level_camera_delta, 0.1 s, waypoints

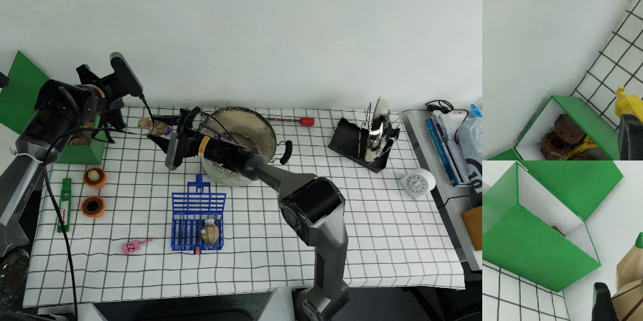R -113 671 428, -91 13 38, 16 -75 64, 46. L -198 590 448, 5 75 66, 57 52 -64, 14. Camera 864, 14 88 46, 99 -16 0

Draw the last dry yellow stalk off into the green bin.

R492516497502485487454 L467538537498502504486
